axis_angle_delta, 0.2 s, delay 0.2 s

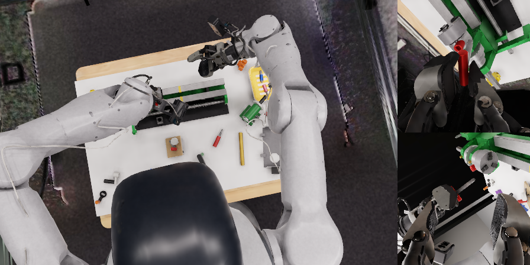R 529 -117 226, 0 89 -45, -32 -43 -84, 61. L 445 39 218, 21 -12 -97, -76 61 -24, 9. Camera 155 -49 1361, 14 -3 -99, -20 -98 0

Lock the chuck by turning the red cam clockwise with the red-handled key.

right position: 0.0 0.0 0.0; gripper: 6.1
left position: -1.6 -0.2 -3.4; rotation: -0.02 0.05 1.00 17.2; gripper: 0.0
